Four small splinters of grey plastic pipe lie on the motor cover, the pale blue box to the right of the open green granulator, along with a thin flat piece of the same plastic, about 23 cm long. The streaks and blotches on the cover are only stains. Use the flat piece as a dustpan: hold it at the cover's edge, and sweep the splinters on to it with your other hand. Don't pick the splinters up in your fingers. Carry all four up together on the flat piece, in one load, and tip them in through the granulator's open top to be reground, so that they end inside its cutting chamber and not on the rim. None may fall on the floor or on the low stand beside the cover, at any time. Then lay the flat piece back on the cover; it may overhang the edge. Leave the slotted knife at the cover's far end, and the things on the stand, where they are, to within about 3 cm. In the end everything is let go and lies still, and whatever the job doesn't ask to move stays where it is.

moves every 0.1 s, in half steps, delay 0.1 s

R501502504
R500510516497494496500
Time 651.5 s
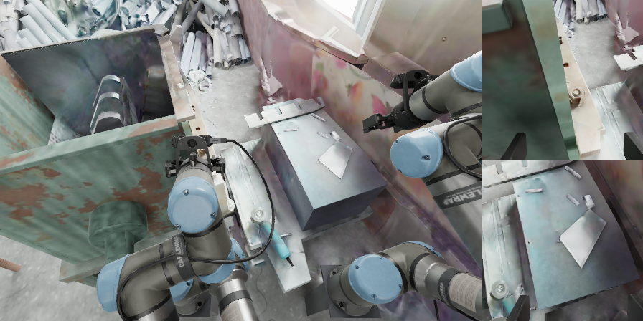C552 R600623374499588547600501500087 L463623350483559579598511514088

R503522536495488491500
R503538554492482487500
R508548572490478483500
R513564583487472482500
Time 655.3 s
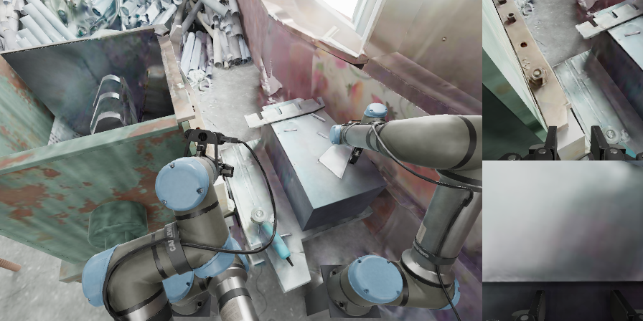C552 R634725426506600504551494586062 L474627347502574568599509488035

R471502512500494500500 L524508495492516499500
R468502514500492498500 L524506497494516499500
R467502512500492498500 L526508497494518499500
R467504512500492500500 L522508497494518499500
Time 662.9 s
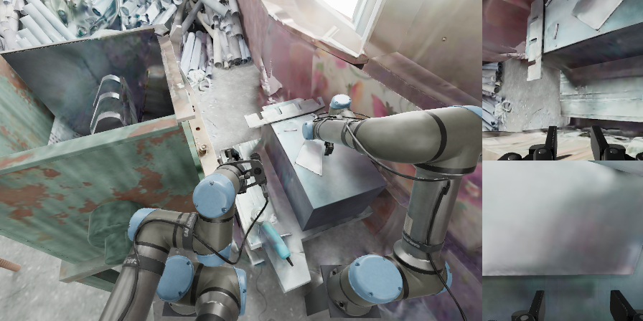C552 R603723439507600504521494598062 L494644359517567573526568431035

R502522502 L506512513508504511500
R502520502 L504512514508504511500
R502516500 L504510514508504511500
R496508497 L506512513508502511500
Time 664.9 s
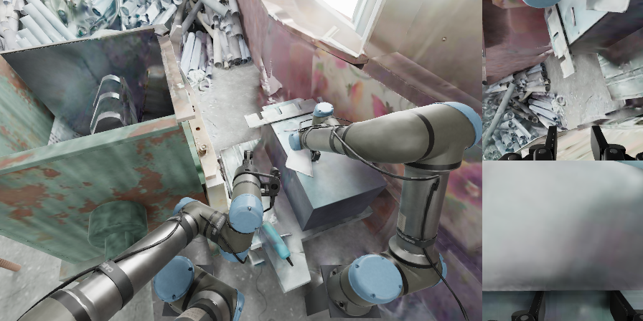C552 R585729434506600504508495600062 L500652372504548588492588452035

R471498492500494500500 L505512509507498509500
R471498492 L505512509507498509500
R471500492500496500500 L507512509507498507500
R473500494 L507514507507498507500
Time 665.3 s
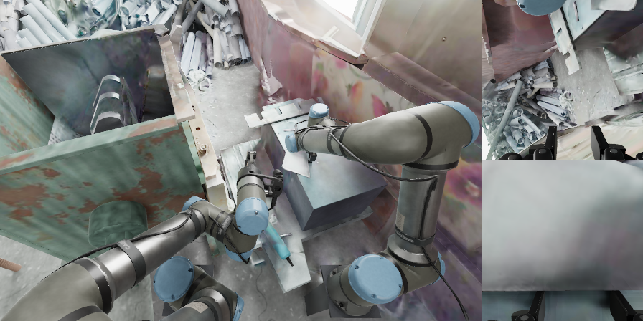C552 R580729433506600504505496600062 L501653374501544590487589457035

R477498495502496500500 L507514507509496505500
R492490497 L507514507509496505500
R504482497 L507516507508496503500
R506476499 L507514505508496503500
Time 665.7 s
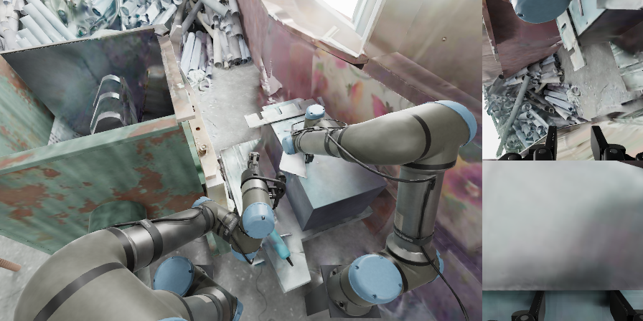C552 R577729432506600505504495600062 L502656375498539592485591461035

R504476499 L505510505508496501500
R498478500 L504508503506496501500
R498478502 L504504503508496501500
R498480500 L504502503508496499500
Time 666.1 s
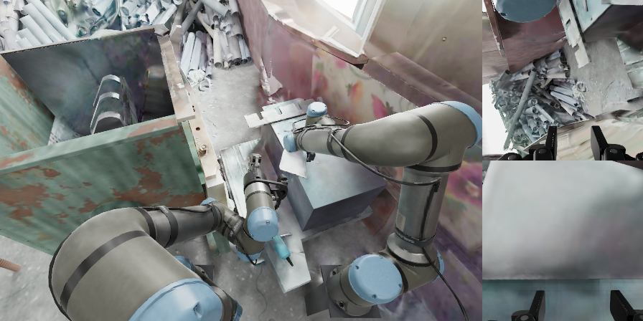C552 R578725432506600504504495600062 L503657376495535594485592465035

R498480500 L504500503510496499500
R498484500 L504500503508496499500
R498478500 L506496503510496499500
R496472501 L505490505512496498500
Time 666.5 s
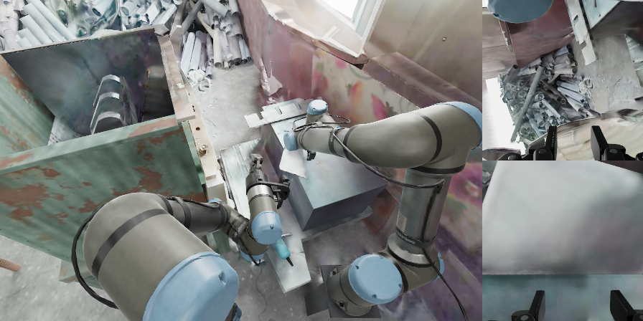C552 R578723432506600504504495600062 L504657377493529595487594470035

R496468501 L505484505514496498500
R496468501 L505484505512494498500
R498478500 L504490501506496499500
R498488500 L502496500
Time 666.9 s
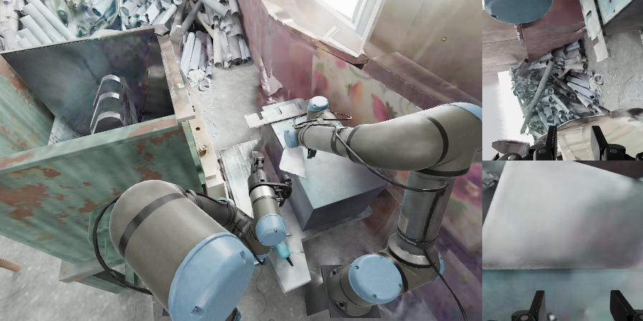C552 R578719431506600504504495600062 L505655378491523597488596476035

R498496500
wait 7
L505500505
L519506518502502498500
L537516535503504496500
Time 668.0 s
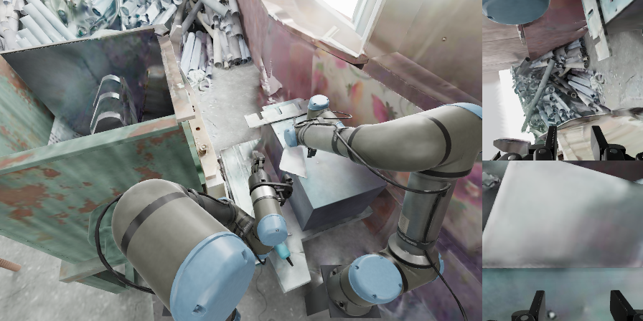C552 R577717432506600505503495600062 L505655378490522597489597477035

L558530555505508493500
L570544569507510491500
L582560582509510489500
L588578585511512488500
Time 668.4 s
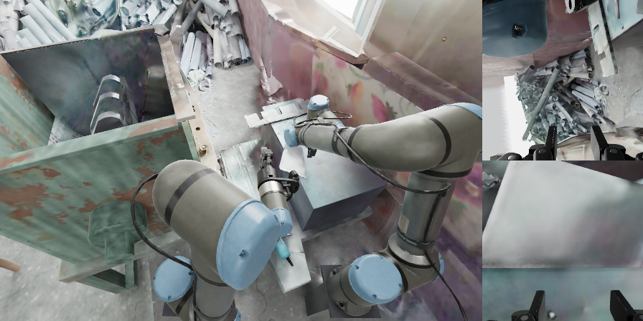C552 R577717431506600505503495600062 L516660388496519598492598481035

L590598587511512488500
L585618579513514488500
L578634572513514488500
L568648557513516488500
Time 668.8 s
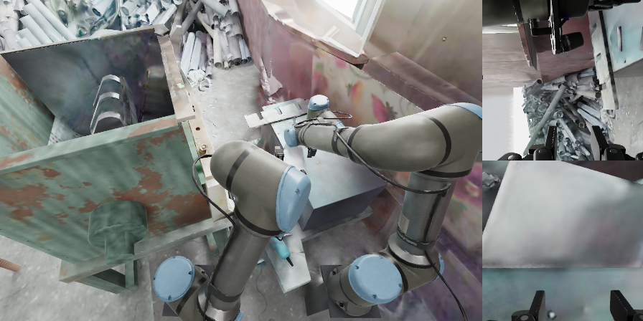C552 R577717431506600505503495600062 L531678403505511599499599489035

L556656543513516490500
L542660527513514490500
L528656510513512490500
L516648498511512492500
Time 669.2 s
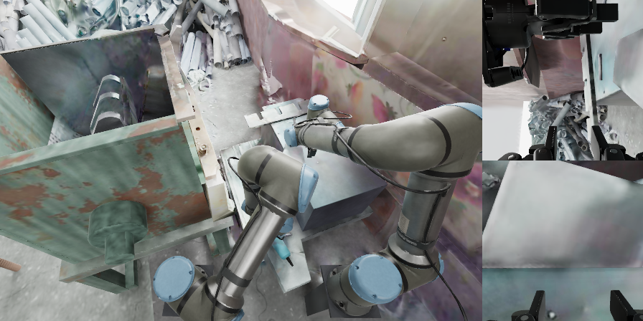C552 R577717431506600505503495600062 L541705410515502599505600497035

L506630487511510492500
L502610484509508495500
L498582482506506497500
L496552486
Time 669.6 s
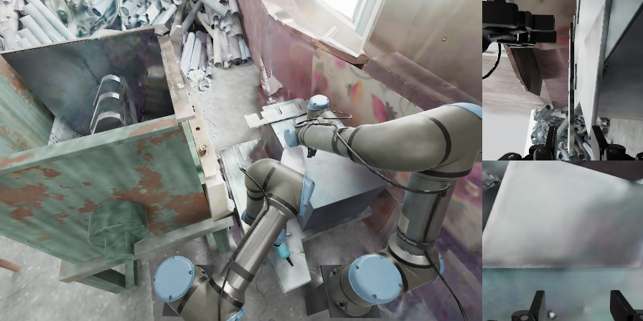C552 R577717431506600505503495600062 L543727408521495598510599503035

L497524494
L498510500
hold
hold
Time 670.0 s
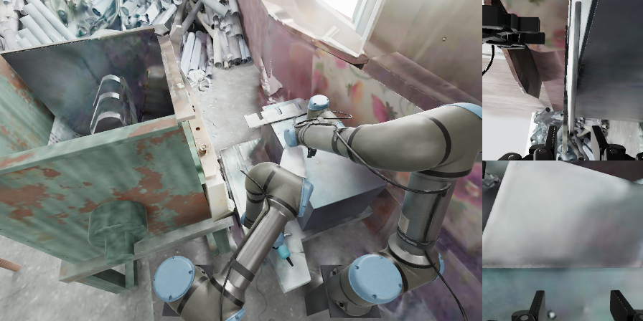C552 R577717431506600505503495600062 L543731406522494597510599504035

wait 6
L512498541
L530490621
L535482657
L522482606
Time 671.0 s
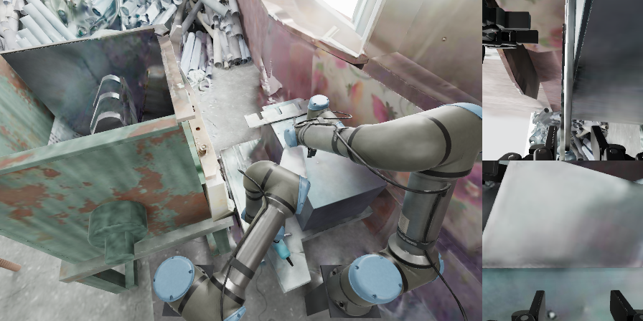C552 R577717431506600505503495600062 L545731418522495597509600503035

L507490533
L500496500
L500496500
L500496500
L500496500
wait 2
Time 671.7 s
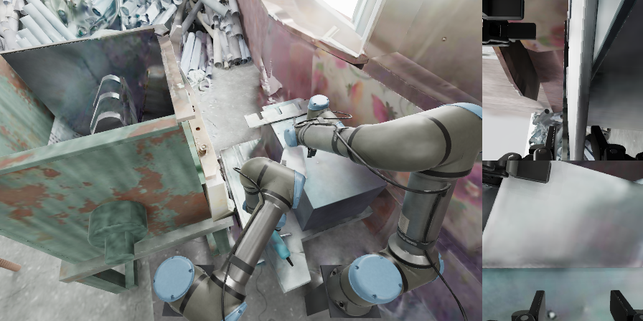C552 R577717431506600505503495600062 L547730427522495597509599503035

hold
hold
L500500500502500498466
L500500500502500498466
L500500500502500500468
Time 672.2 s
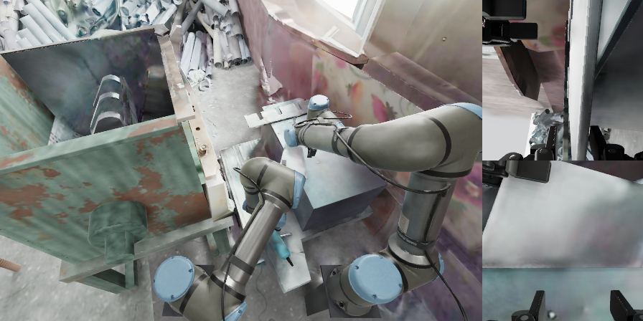C552 R577717431506600505503495600062 L547729427522494597510599504025

L500504498498500502483
L500504498498500500493
L500504500500500500493
L502498502502500500493
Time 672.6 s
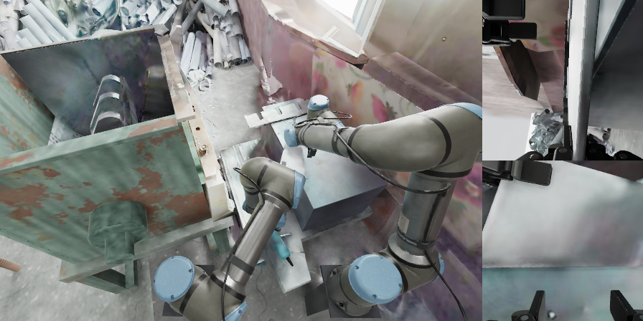C552 R577717431506600505503495600062 L547730427522494597510599504007

hold
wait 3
L498492500
L498486498
L490480501500498500494
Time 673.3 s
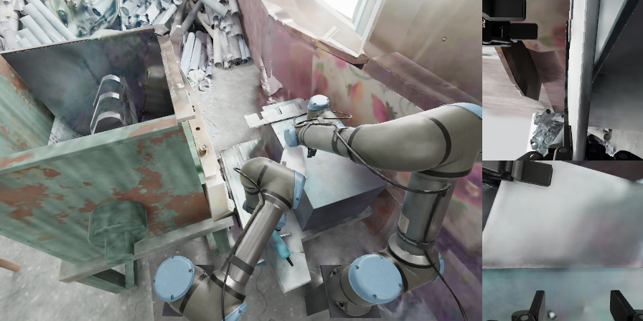C552 R577717431506600505503495600062 L547730427522494597510599504007

L483478506500494500494
L473484512498490500494
L471490512498490502494
L469496512500490502494
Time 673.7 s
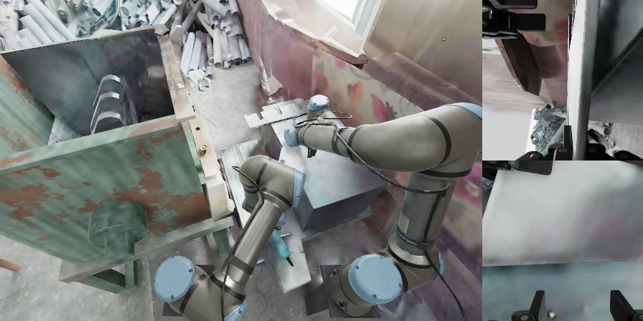C552 R577717431506600505503495600062 L545727427519494598509599504007

L469496512500490502494
L467496512500488502494
L467500512498488502494
L467496512500488502494
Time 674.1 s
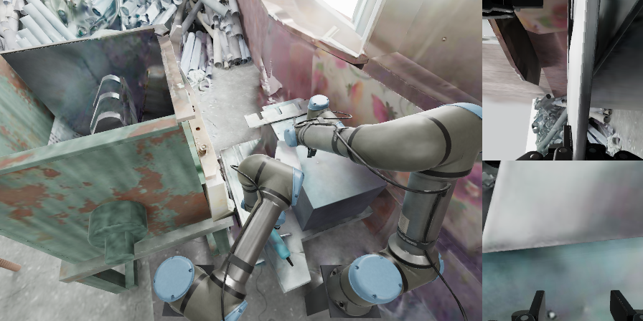C552 R577717431506600505503495600062 L539727429512495599508600504007

L469496512500488502494
L469494512500488502494
L470496514500490502494
L479494511500494500494
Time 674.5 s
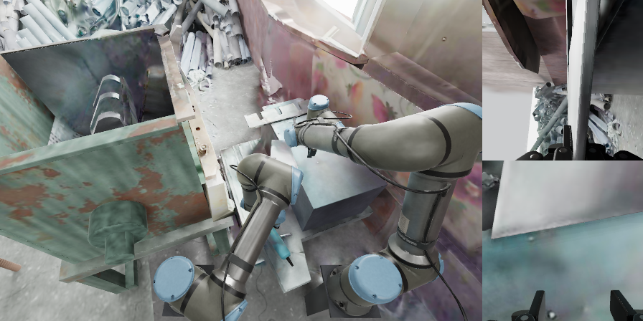C552 R577717431506600505503495600062 L533727431505496600506600504007

L481496509500494500494
L481496507500492500494
L479496509500492502494
L481496509500492502494
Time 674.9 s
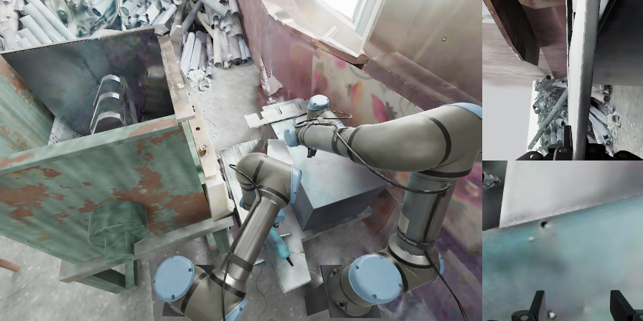C552 R577717431506600505503495600062 L530727433501496600506600504007

L481496509500494502494
L481496509500494500494
L487496508
L489496506500496500494
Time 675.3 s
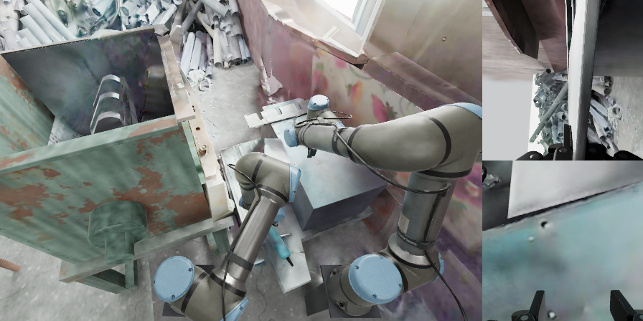C552 R577717431506600505503495600062 L526727434497497600505600503007

L487498506500494502494
L485498506500494502494
L487500508
L491502505500496500494
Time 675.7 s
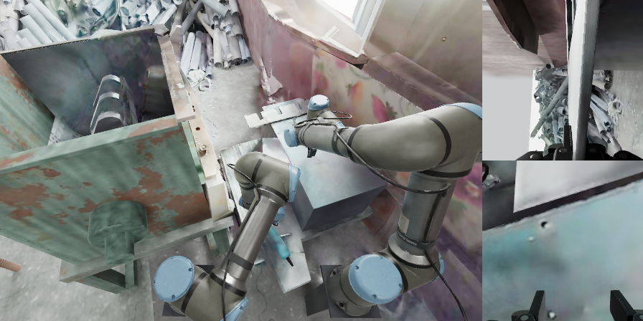C552 R577717431506600505503495600062 L524727435494497600504600503007

L495504505
L498508502
L502510502
L502510502
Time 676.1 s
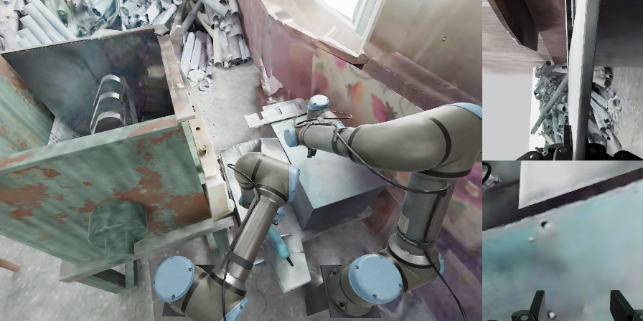C552 R577717431506600505503495600062 L523727435492497600504600504007

L502508502
L500508500
L500506500
L500506500
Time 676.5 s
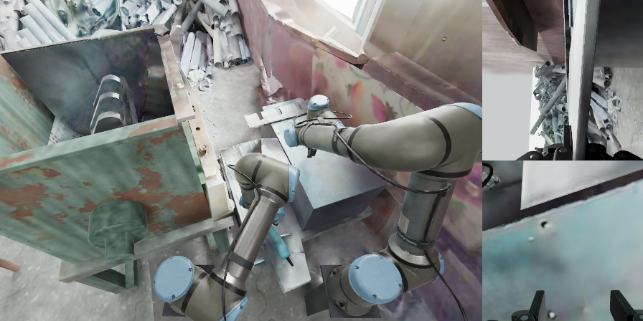C552 R577717431506600505503495600062 L524729435492497600504600503007

L500506502
L502506502
L502506502
L504506501
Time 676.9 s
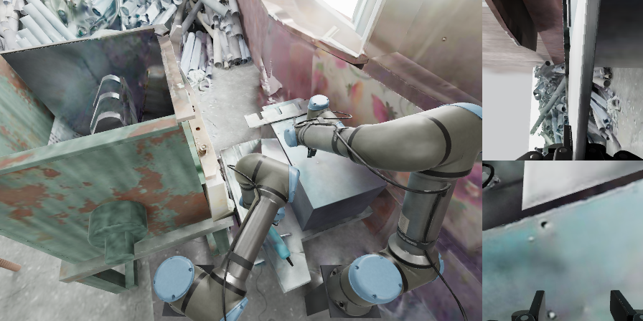C552 R577717431506600505503495600062 L524729436492497600504600504007

L502506502
L504506501
L502506500
L502506500
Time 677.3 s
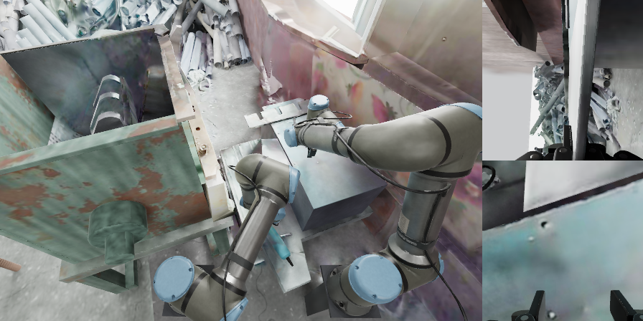C552 R577717431506600505503495600062 L524730436492497600504600504007

hold
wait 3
R503500506500498500500
R507500519500492498500
R515498538498484498500
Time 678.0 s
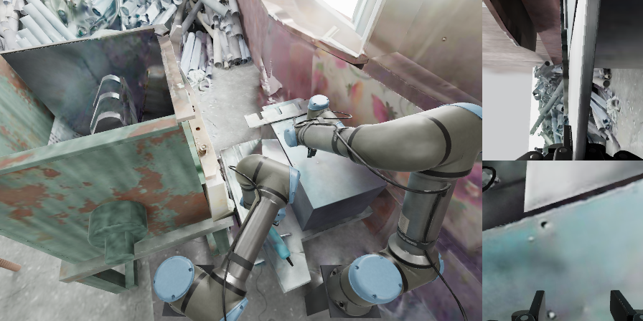C552 R577717432506600505503495600062 L525731436492497600504600503007

R524498555498474498500
R534498570498468500500
R541500581498462498500
R552500590496458499500
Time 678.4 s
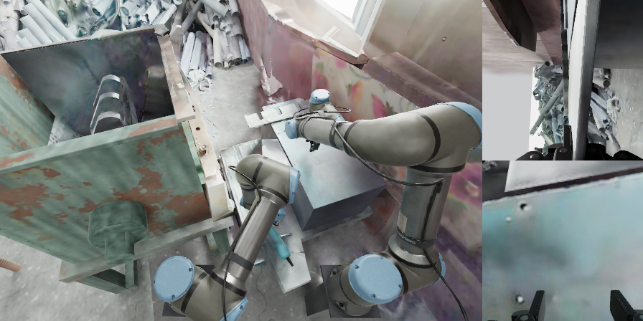C552 R581716442506600505486496599062 L525731436492497600504600504007

R559502593496454499500
R565502592498454498500
R568504588498454498500
R571506581497456496500
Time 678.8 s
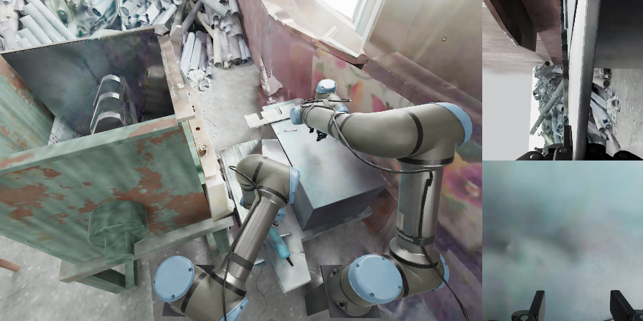C552 R592715459506600505459498591062 L525731436492497600504600504007

R570508573497458496500
R565510562497462496500
R557508551498468498500
R545508538498476498500
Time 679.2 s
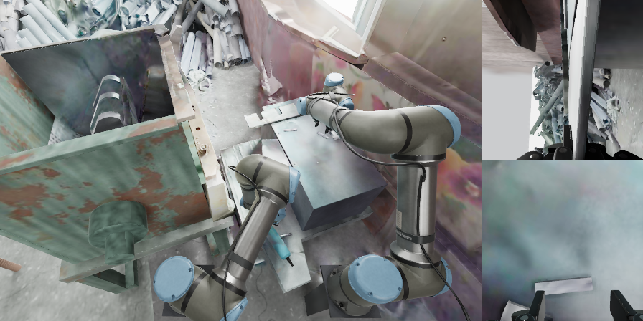C552 R602716471506600506439499579062 L525731436492497600504600504007

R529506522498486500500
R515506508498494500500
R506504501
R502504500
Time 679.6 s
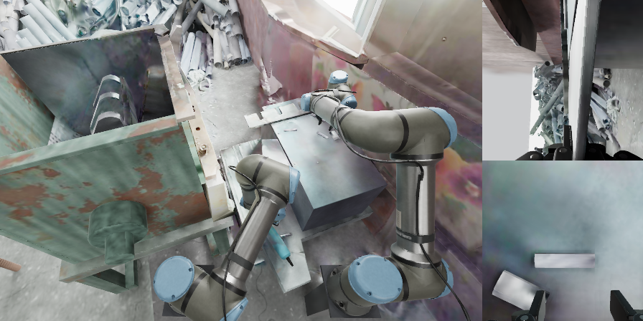C552 R608716476506600505431500572062 L525731436492497600504600504007

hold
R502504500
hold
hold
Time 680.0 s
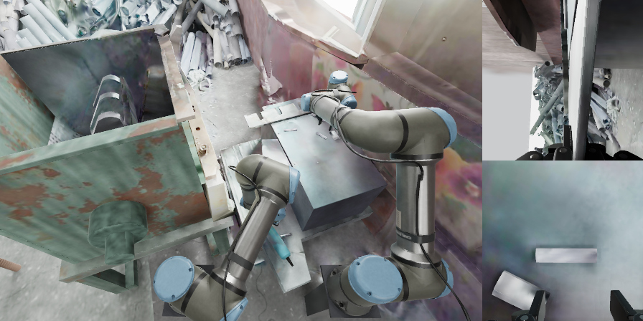C552 R608717476506600505431501572062 L525731436492497600504600504007

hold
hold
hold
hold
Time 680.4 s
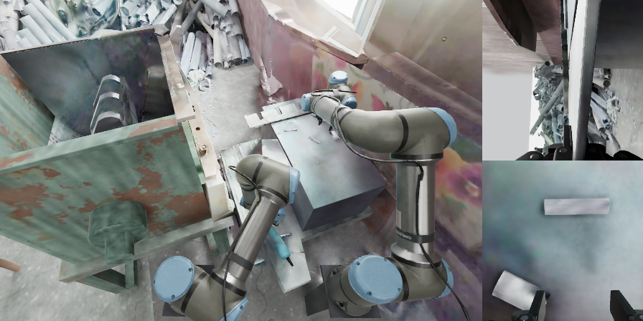C552 R608717476506600505431501572062 L525731436492497600504600504007

hold
R496502497500500500464
R493502493500500500464
R486506486500500500466
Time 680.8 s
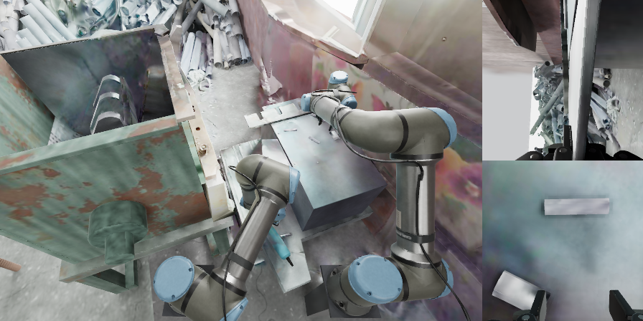C552 R608717475506600505431501572052 L525731436492497600504600504007

R480502485502500500482
R475504481
R475502481
R477502481
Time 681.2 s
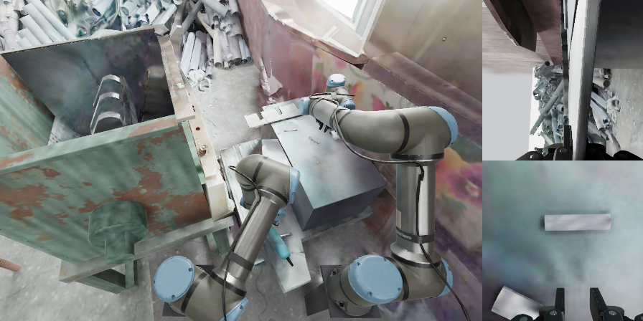C552 R606719473506600505431500572026 L525731436492497600504600504007

R478502483
R478504483
R477504481
R477504481
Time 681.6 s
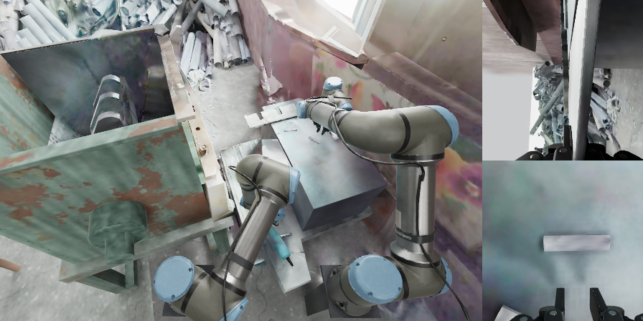C552 R601720469506600505431500572026 L525731436492497600504600504007

R477506481
R484512488
R491518491
R496518499
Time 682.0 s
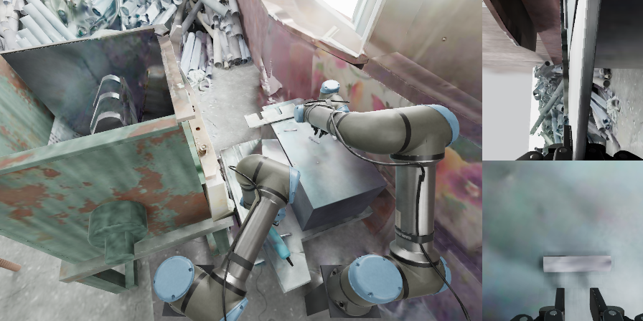C552 R598722466506600505431500572026 L525731436492497600504600504007

R498520498
R493512495
R488506489
R486502484500508500500
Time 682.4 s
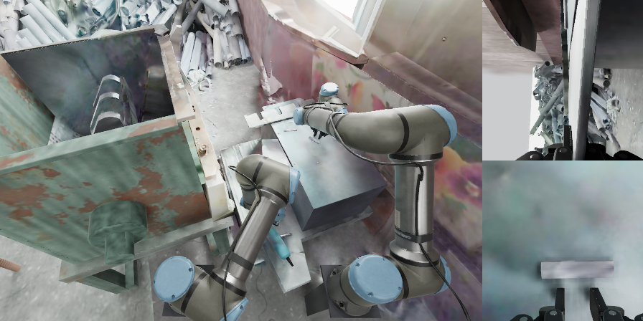C552 R598725466506600505431500572026 L525731436492497600504600504007

R486498486502516500500
R483498482502530500500
R481498478502536502500
R479496477502542502500
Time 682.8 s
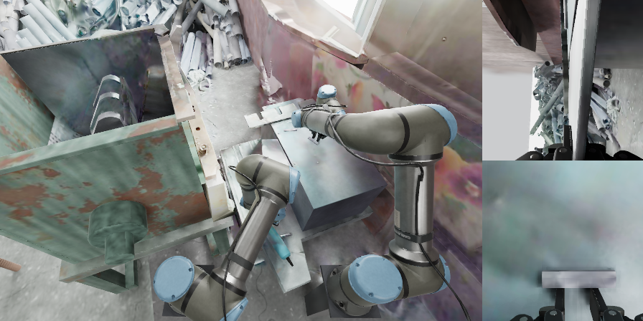C552 R595726463507600505440500580026 L525731436492497600504600504007

R477498477502542502500
R476498483502536502500
R480498485502528502500
R478498487502514502500
